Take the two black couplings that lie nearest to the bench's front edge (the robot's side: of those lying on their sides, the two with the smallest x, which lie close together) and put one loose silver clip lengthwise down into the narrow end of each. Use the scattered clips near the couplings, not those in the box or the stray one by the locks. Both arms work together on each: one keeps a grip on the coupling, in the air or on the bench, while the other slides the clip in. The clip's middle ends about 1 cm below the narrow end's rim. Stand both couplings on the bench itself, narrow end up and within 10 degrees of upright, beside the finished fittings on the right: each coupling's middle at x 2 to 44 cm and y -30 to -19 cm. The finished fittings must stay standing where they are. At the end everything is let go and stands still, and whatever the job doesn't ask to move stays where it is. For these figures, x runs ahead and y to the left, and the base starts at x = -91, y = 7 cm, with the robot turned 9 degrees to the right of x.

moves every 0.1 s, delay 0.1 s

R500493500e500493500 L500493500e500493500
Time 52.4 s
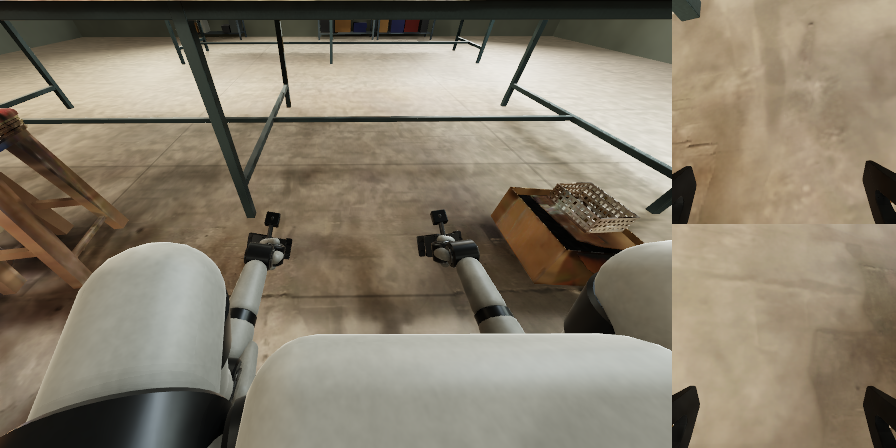C546 R586659382513568572598481501089e574603266 L445660382488568573598521497089e454603266

R502488498e501486500 L499486500e500486500
R502482498e501480500 L499481500e500480500
R502480498e500478500 L500479500e500478500
R502479499e500478500 L500478500e500478500
R501480498e501478500 L500478499e500478500
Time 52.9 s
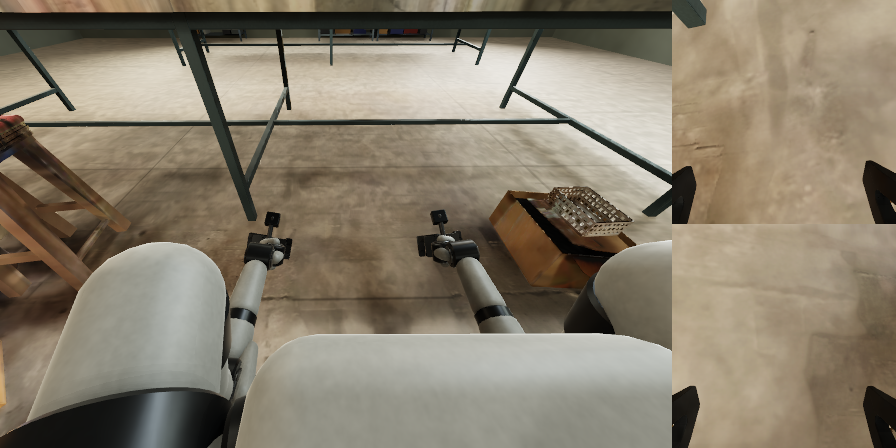C546 R586658382513568572598481501089e574604266 L445660382488568572598521497089e454604266

R500480498e501478500 L500478500e500478500
R502479499e501478500 L499479499e500478500
R502480499e500478500 L500478500e500478500
R502479499e500478500 L499478500e500478500
R501479499e501477500 L499478500e500477500
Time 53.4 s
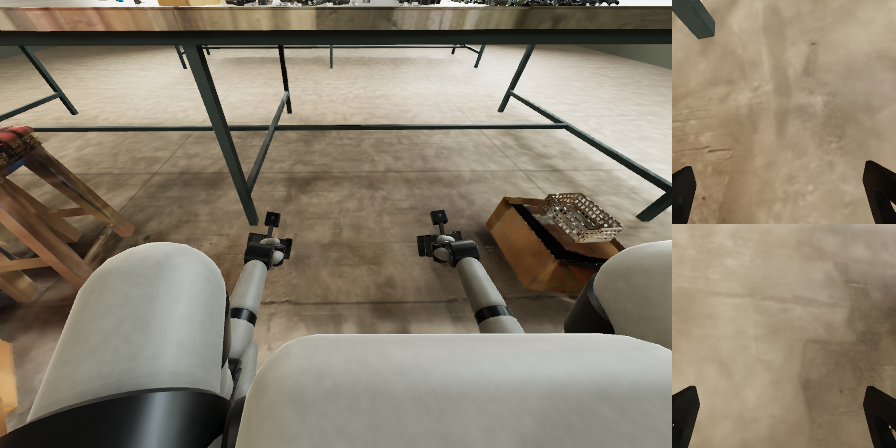C546 R586658382513568572598481501089e574604266 L445660382488568572598521497089e454604266

R501480498e501477500 L500479499e500477500
R502479499e501478500 L500478500e500478500
R502479499e500478500 L500478500e500478500
R502479499e500478500 L500479500e500478500
R501479498e501478500 L500478500e500478500
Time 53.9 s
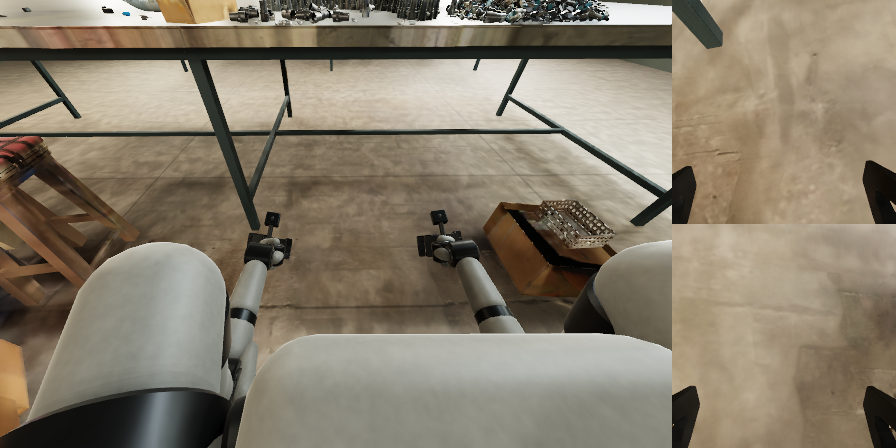C546 R586658382513568572598481501089e574604266 L445660382488568572598521497089e454604266

R501479498e501478500 L500478500e500478500
R502479499e501478500 L500478500e500478500
R501479499e500477500 L500478500e500478500
R501480498e500477500 L500478500e500477500
R502479498e500477500 L500478500e500478500
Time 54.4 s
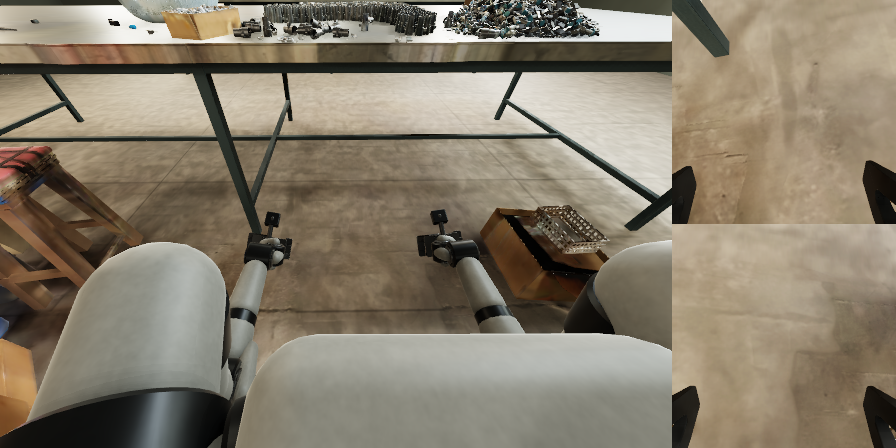C546 R586658382513568573598481501089e574604266 L445660382488568572598521497089e454604266

R502480498e501478500 L500478500e500478500
R502480498e501478500 L500478500e500478500
R502480498e500478500 L500478500e500478500
R502480498e500478500 L500478500e500478500
R501480498e501478500 L500478500e500478500
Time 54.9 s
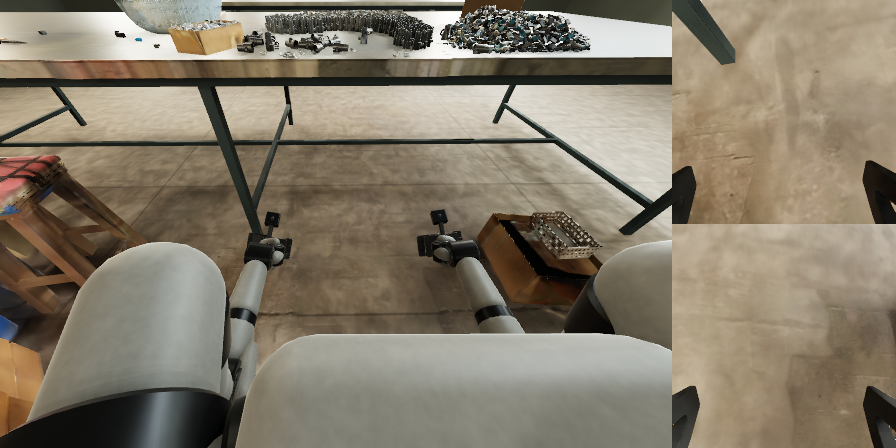C546 R586658382513568573598481501089e574604266 L445660382488568572598521497089e454604266

R501480499e501478500 L500478500e500478500
R502480498e500478500 L500478500e500478500
R502479499e500477500 L500478500e500478500
R501480498e501477500 L500478500e500478500
R501480498e501478500 L500478500e500478500
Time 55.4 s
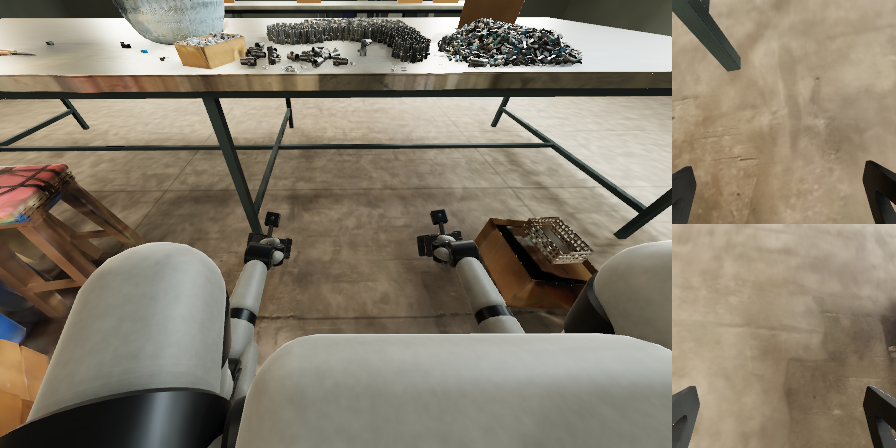C546 R586658382513568573598481501089e574604266 L445660382488568572598521497089e454604266

R502480498e500478500 L500478500e500478500
R502480499e500478500 L500478500e500478500
R501480498e501478500 L500478500e500478500
R501480498e501478500 L500478500e500478500
R502480498e500477500 L500478500e500478500
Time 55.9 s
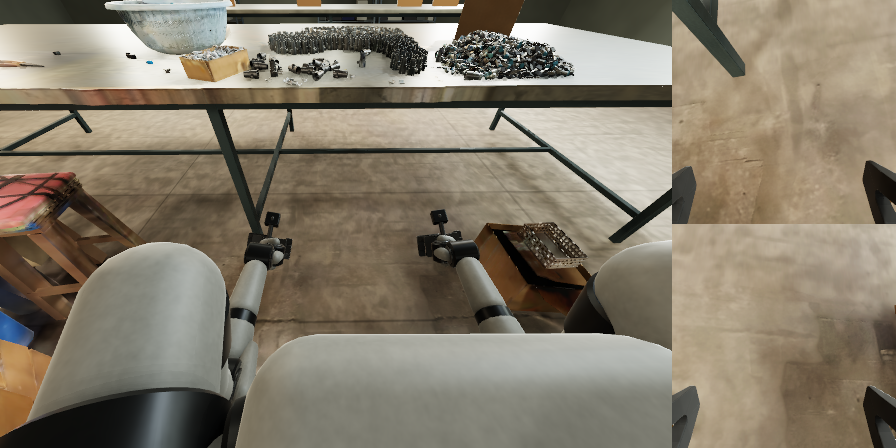C546 R586658382513568573598481501089e574604266 L445660382488568572598521497089e454604266

R501480498e500477500 L500478500e500477500
R501480498e501477500 L500478500e500478500
R502480498e501478500 L500478500e500478500
R502480499e500478500 L500478500e500478500
R502480498e500478500 L500478500e500478500
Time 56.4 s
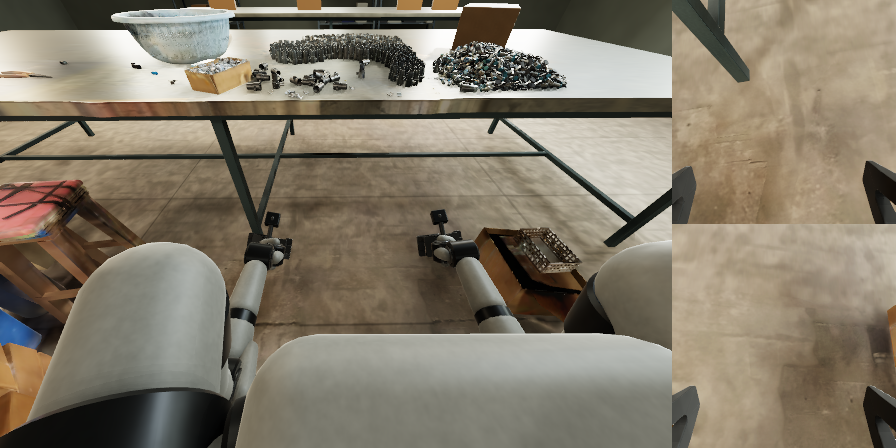C546 R586658382513568573598481501089e574604266 L445660381488568572598521497089e454604266

R502479498e501478500 L500478500e500478500
R501480498e501478500 L500478500e500478500
R502480498e500478500 L500478500e500478500
R502480498e500478500 L500478500e500478500
R501480498e501478500 L500478500e500478500
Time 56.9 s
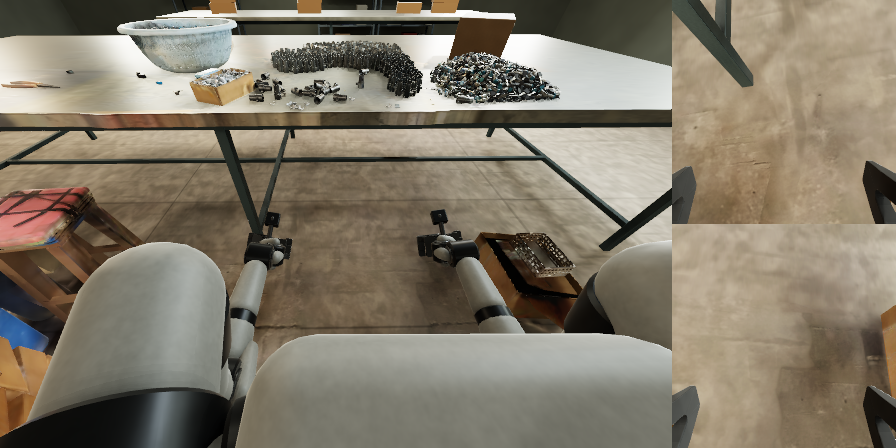C546 R586658382513568573598481501089e574604266 L445660381488568572598521497089e454604266

R501480499e501478500 L500477500e500478500
R502480498e500477500 L500477500e500478500
R502479498e500477500 L499478499e500477500
R501479498e501477500 L500479499e500478500
R501480498e501478500 L500478500e500478500
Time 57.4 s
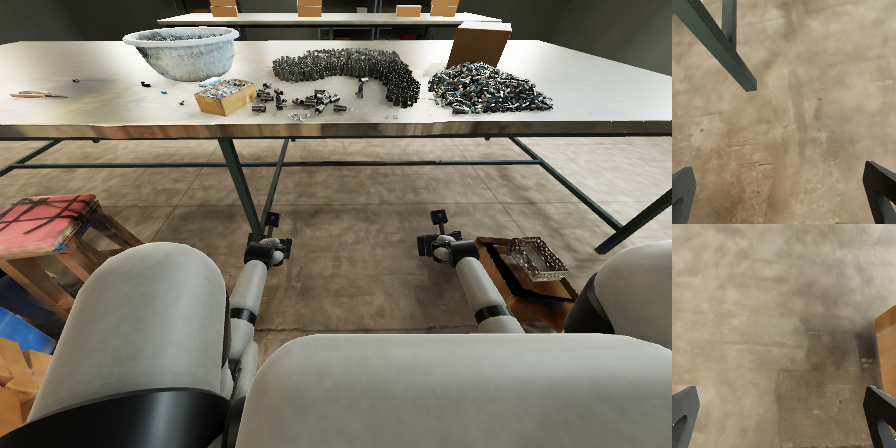C546 R586658382513568573598481501089e574604266 L445660381488568572598521497089e454604266

R502480498e501478500 L500478500e500478500
R502480498e500478500 L500478500e500478500
R502480498e500478500 L500478500e500478500
R501480499e500478500 L500478500e500478500
R501480499e501478500 L500478500e500478500
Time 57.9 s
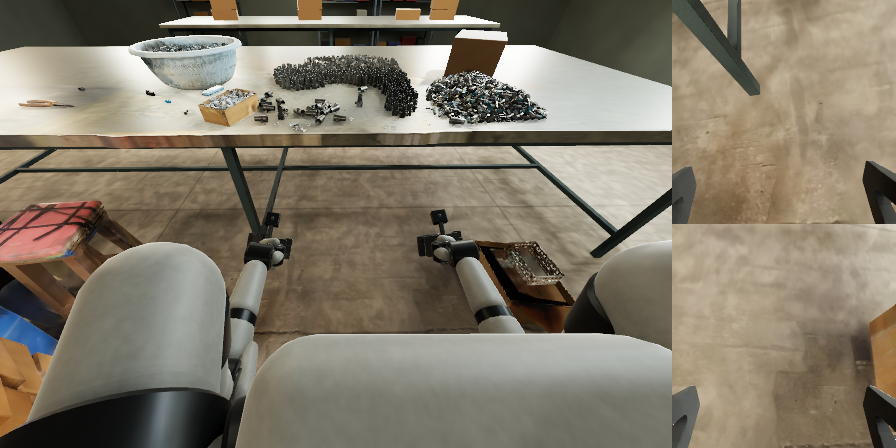C546 R586658382513568573598481501089e574604266 L445660381488568572598521497089e454604266

R501480498e501478500 L500478500e500478500
R502485499e501484500 L500484500e500484500
R502493498e500491500 L500491500e500491500
R502498499e500496500 L500497499e500496500
R502500498e500497500 Le500497500
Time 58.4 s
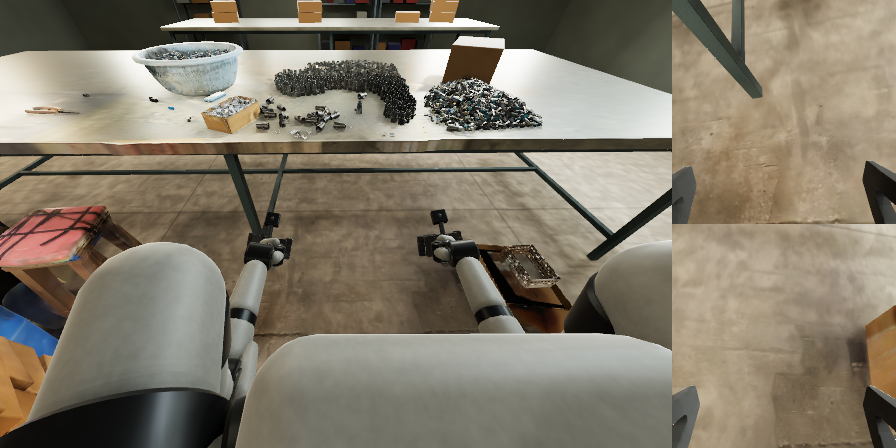C546 R586658382513568573598481501089e574603266 L445660381488568572598521497089e454603266

R501500498e500498500 Le500498500
R501500498e500498500 Le500498500
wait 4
R501492500e500492500 L500492500e500492500
R501486500e500485500 L500485500e500485500
R500480500e500480500 L500480500e500479500
R500478500e500478500 L500478500e500478500
R499478500e500478500 L500478500e500478500
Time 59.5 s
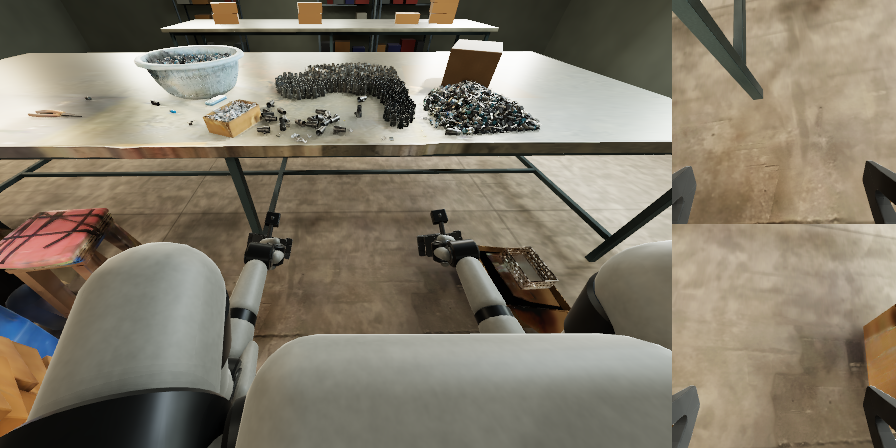C546 R586658382513568572598481501089e574604266 L445660381488568572598521497089e454604266

R499478500e500478500 L500478500e500478500
R500478500e500478500 L500478500e500477500
R500478500e500478500 L499478500e500477500
R500478500e500478500 L500478500e500478500
R500478500e500478500 L500478500e500478500
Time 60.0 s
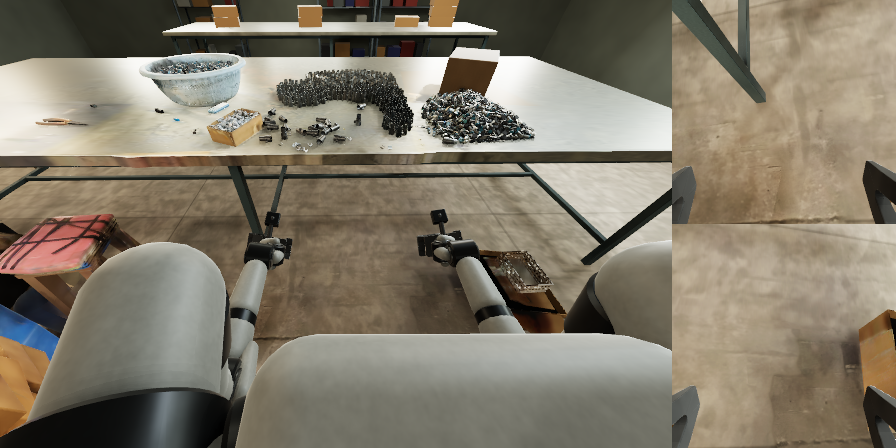C546 R586658382513568572598481501089e574604266 L445660381488568572598521497089e454604266

R500479500e500478500 L500478500e500478500
R500478500e500478500 L500478500e500477500
R500478500e500478500 L499478501e500477500
R500478500e500478500 L500478501e500477500
R500478500e500478500 L500478500e500478500
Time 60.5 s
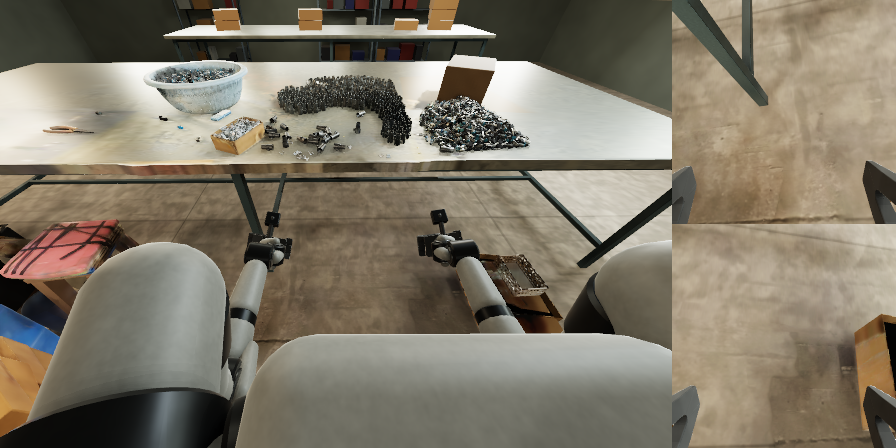C546 R586658382513568572598481501089e574604266 L445660381488568572598521497089e454604266

R499479500e500478500 L500477500e500478500
R499478500e500478500 L500478500e500478500
R500478500e500478500 L500478501e500478500
R501478500e500478500 L500478500e500478500
R500478500e500478500 L500478500e500478500
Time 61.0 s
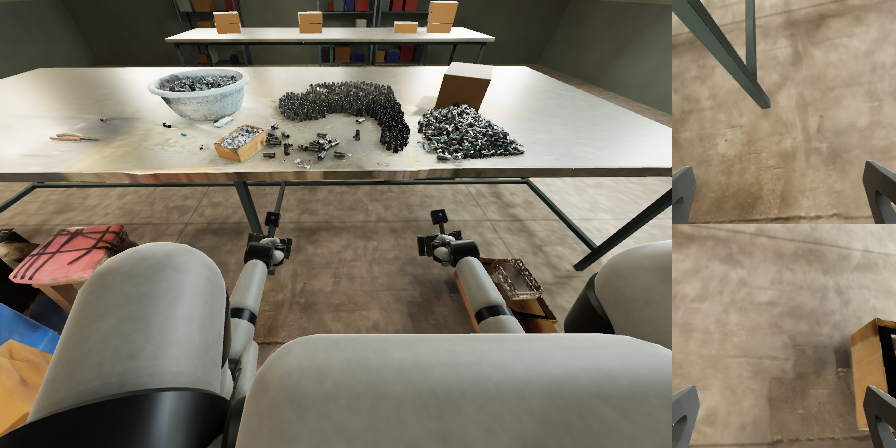C546 R586658382513568572598481501089e574604266 L445660381488568572598521497089e454604266

R500478500e500477500 L500478500e500477500
R500478500e500477500 L500478500e500477500
R500479500e500478500 L500478500e500478500
R500479500e500478500 L500478500e500478500
R500478500e500478500 L500479500e500478500
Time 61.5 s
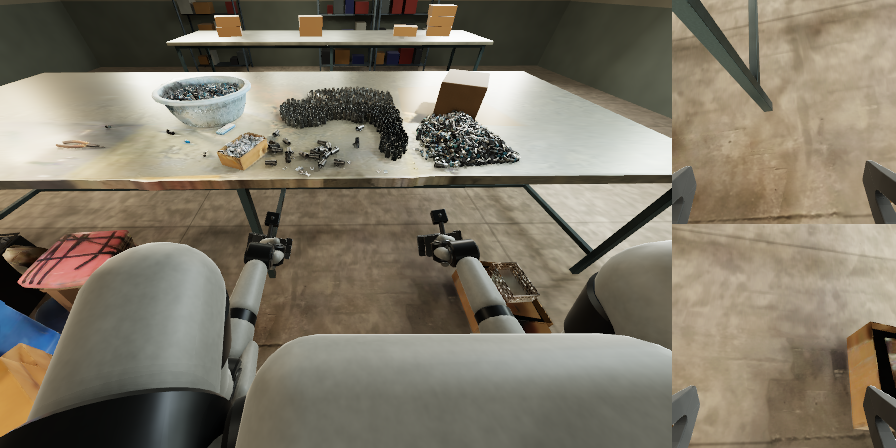C546 R586658382513568572598481501089e574604266 L445660381488568572598521497089e454604266

R500477500e500478500 L500478500e500478500
R499478500e500478500 L500478500e500478500
R499478500e500478500 L500478500e500478500
R500478500e500478500 L500478500e500478500
R501478500e500478500 L500478500e500478500
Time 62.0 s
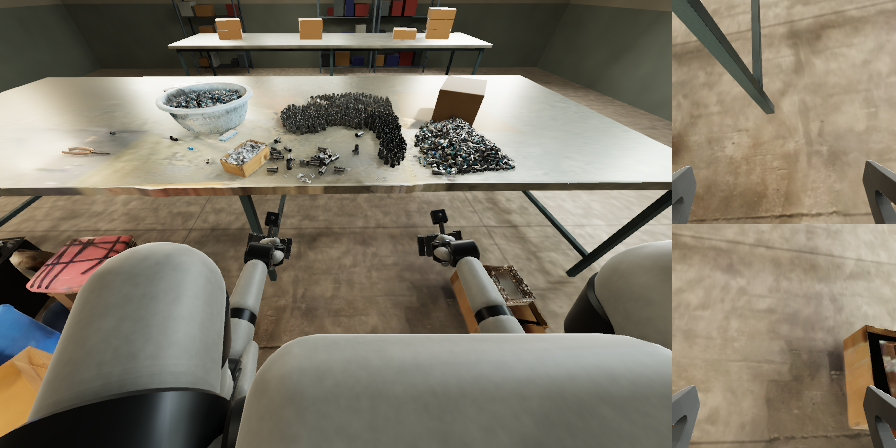C546 R586658382513568572598481501089e574604266 L445659381488568572598521497089e454604266

R500478500e500477500 L499478500e500477500
R499478500e500477500 L500478500e500477500
R500481500e500480500 L500481500e500480500
R500488500e500488500 L500488500e500488500
R501495500e500493500 L499495500e500493500
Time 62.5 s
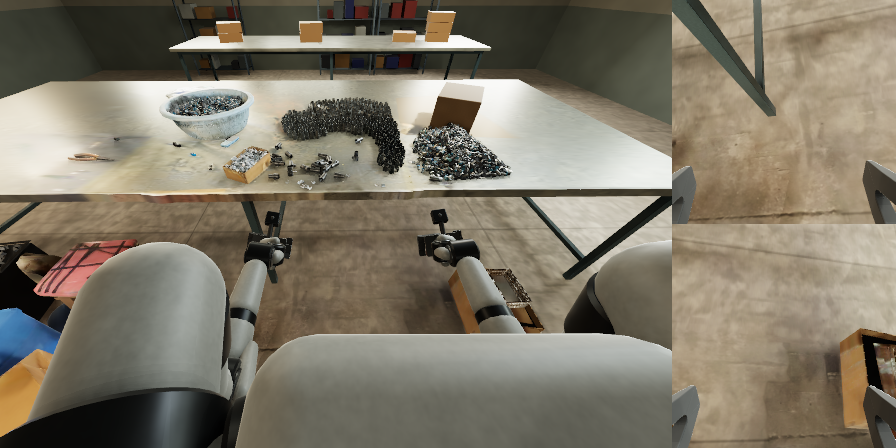C546 R586658382513568573598481501089e575604266 L445659382488568573598520497089e454604266

Re499495500 Le501495500
Re499495500 Le501495500
Re499495500 Le501495500
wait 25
R503492493498491501460 L512491492498506499500
R506486486495482502460 L524483484496511498500
R513477478492472500460 L540473474494518497500
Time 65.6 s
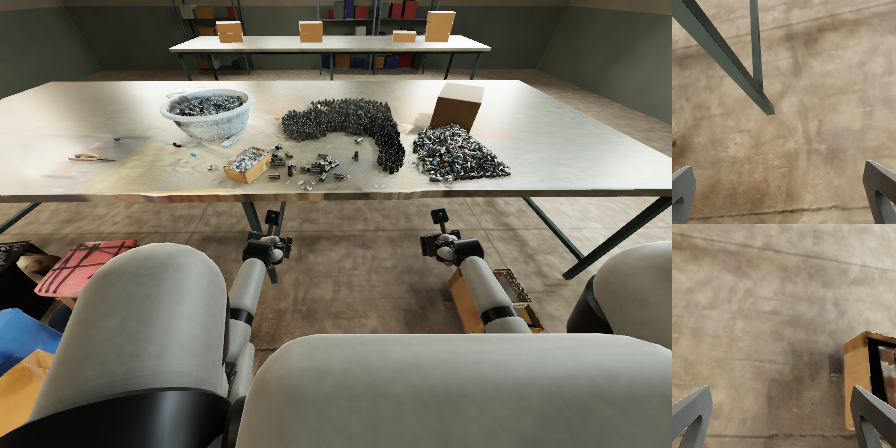C546 R585656380506569572598482509065e580602264 L447655380491569572598520492089e451603264

R517476471490466499468 L547474464491522498500
R519474468490463498484 L549472461490524499500
R520473469490463497500 L547471463490523499500
R518471469491463496500 L547469464490523500500
R517471470491463495500 L547466467491524501500
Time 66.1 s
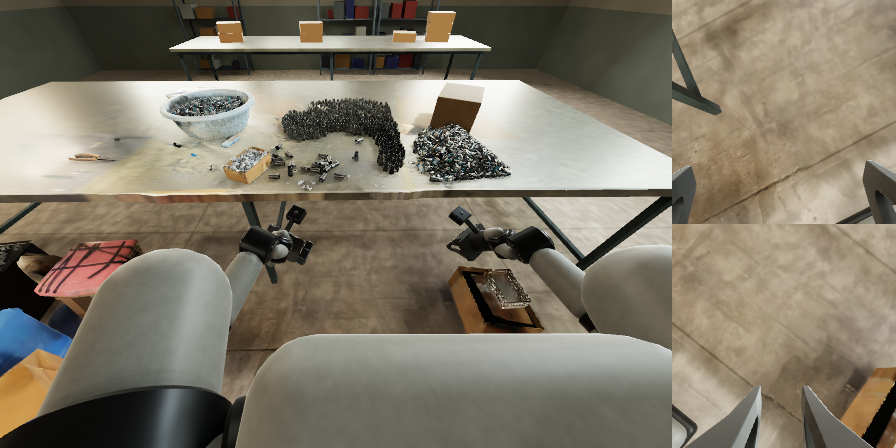C546 R592644364465581546569489571022e609581256 L474640361522580555586511450089e437596260

R517469471492463493500 L546462469492524501500
R517470471492463492500 L545463468492523502500
R520471471493463491500 L545463468492523503500
R521470472494463490500 L546462469492523503500
R519473476496468490500 L539464475495520503500e495459538
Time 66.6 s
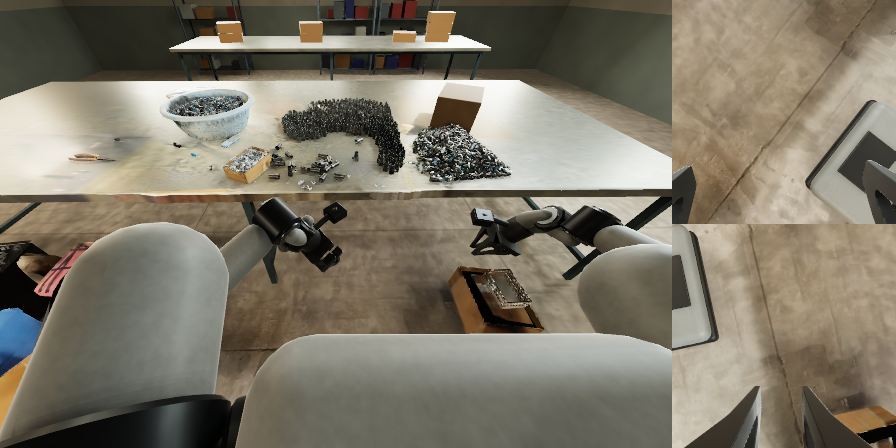C546 R597631350455589511516496599022e620562256 L496625345536588531561504421089e429584269

R516476479497472491500 L535468479496518503500e499461535
R513483484498479493500 L523476488498512504500
R511487489499485494500 L518482492498509503500
R507492494500492496500 L514490494499505500500
R505495498500497498500 L506495497e500491505
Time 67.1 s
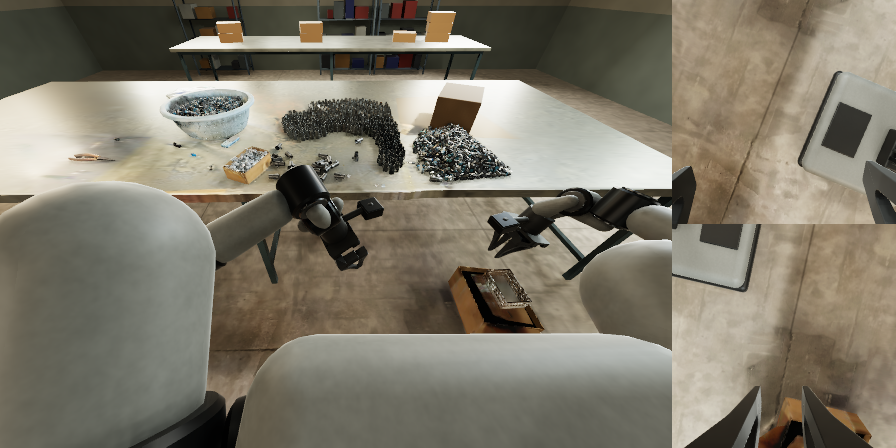C546 R603623341465593492478499597022e622553257 L509613336537591517540501408089e429571282

R502497500 L502498499e499493502
R501498500 L501498502
R501498499 L500499502
R501498499
R501498500
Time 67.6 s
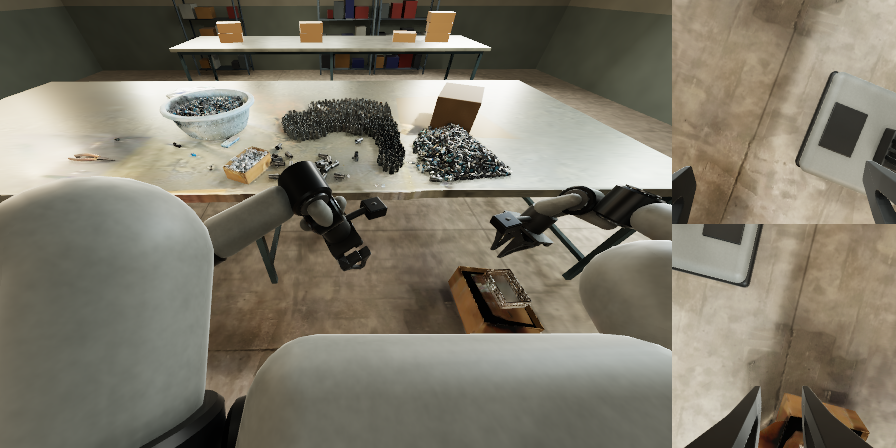C546 R603623341466594492476500597022e622552257 L510613335538591516539500408089e429569283

hold
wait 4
B505499502
B509498504
B514496506
B517495507
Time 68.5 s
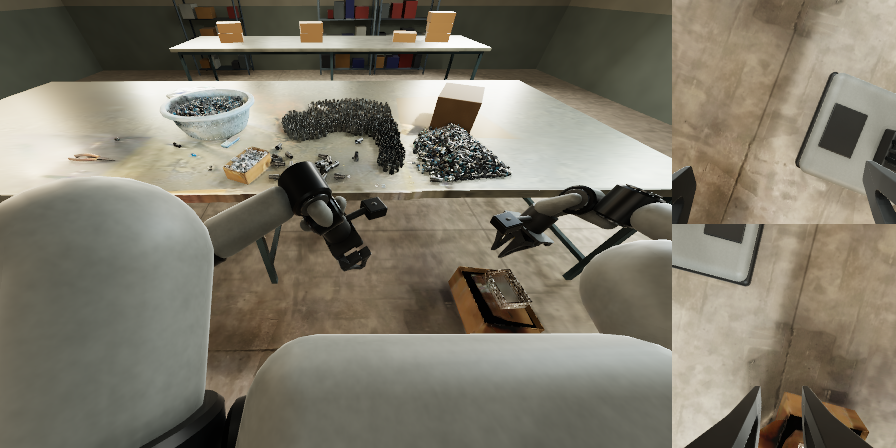C546 R604623341466594492476500597022e622552257 L510613335538591516539500408089e429569283

B519495507
B519495507
B519495507
B519494507
B519494508
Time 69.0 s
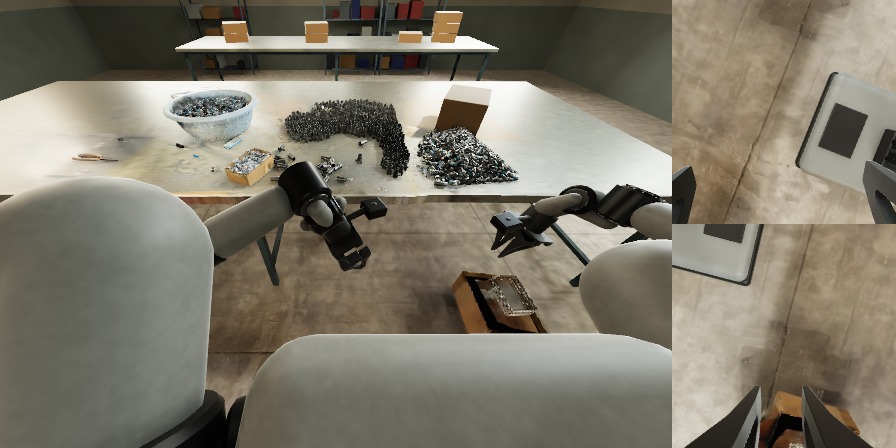C546 R604623341466594492476500597022e622552257 L510613335538591516539500408089e429569283

B519494508
B519495508
B519495507
B519495507
B518495508
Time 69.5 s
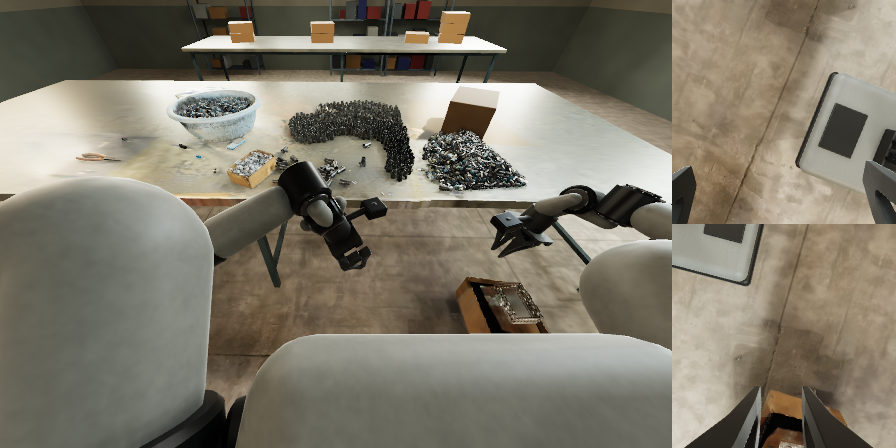C546 R604623341466594492476500597022e622552257 L510613335538591516539500408089e429569283

B518494508
B518494508
B519494507
B519495507
B519495507
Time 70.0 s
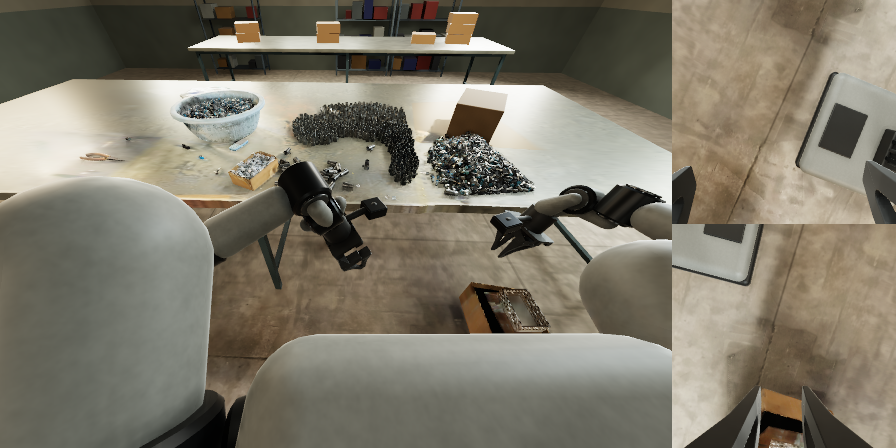C546 R604623341466594492476500597022e622552257 L510613335538591516539500408089e429569283

B519495507
B519494508
B519494508
B519494508
B519495508
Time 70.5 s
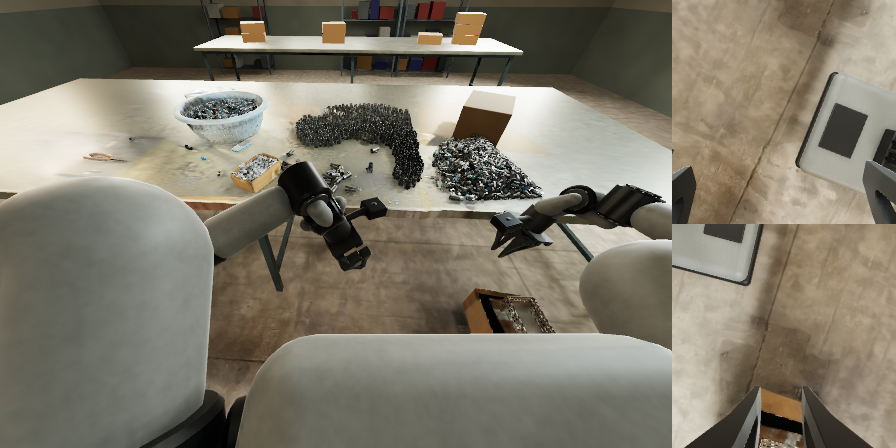C546 R604623341466594492476500597022e622552257 L510613335538591516539500408089e429569283

B519495507
B519495507
B518495507
B518494508
B518494508
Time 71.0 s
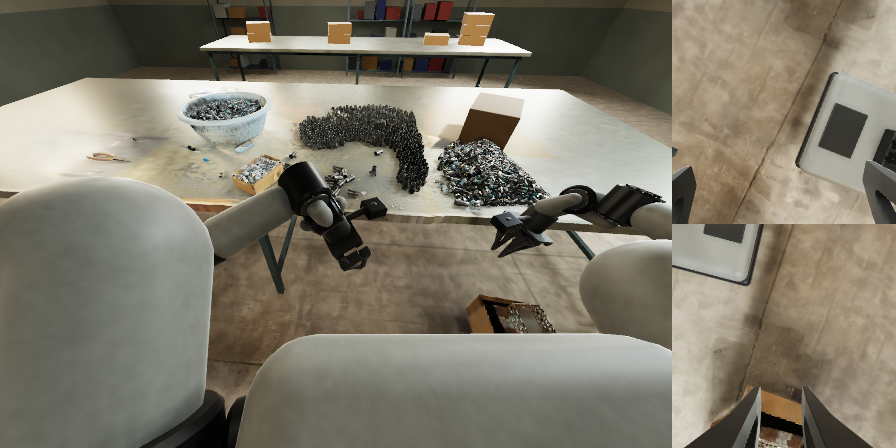C546 R604623341466594492476500597022e622552257 L510613335538591516539500408089e429569283

B519494508
B519494508
B519495507
B519495507
B519495507
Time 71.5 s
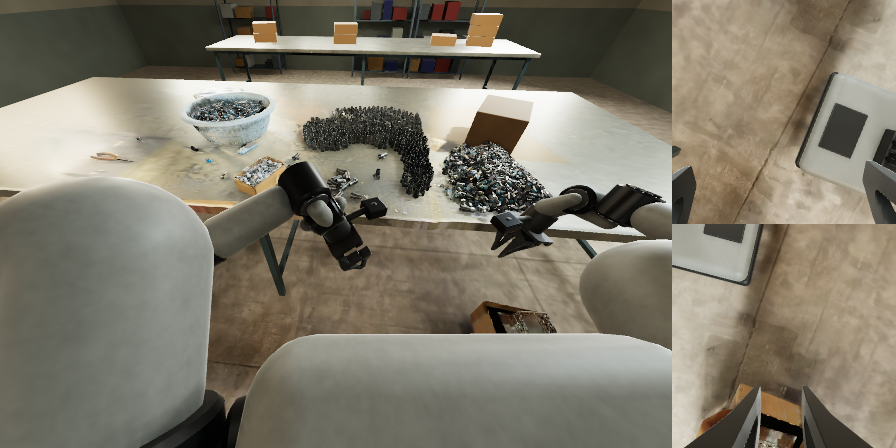C546 R604623341466594492476500597022e622552257 L510613335538591516539500408089e429569283

B519495507
B519494508
B518494508
B518494508
B518494507
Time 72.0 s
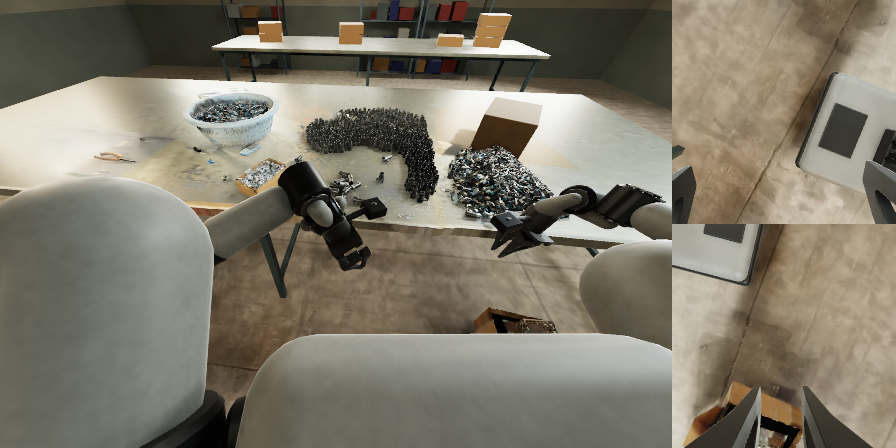C546 R604623341466594492476500597022e622552257 L510613335538591516539500408089e429569283

B519495507
B519495507
B519495508
B519494508
B519494508
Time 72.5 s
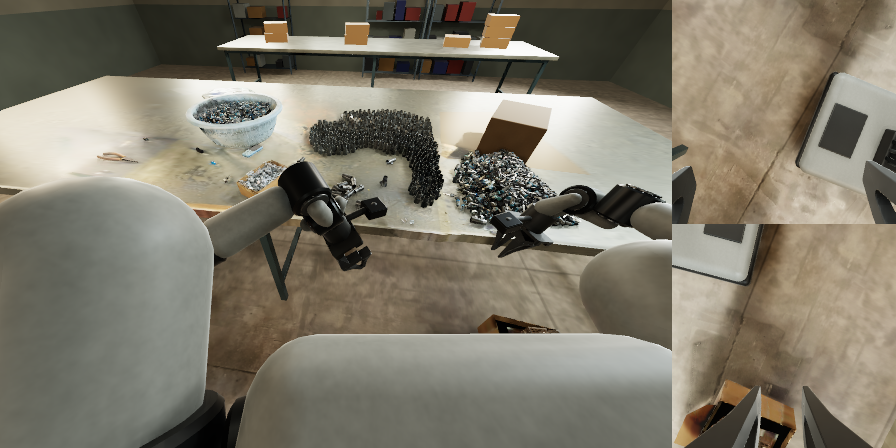C546 R604623341466594492476500597022e622552257 L510613335538591516539500408089e429569283

B519494507
B519494507
B519495507
B518495508
B518495508
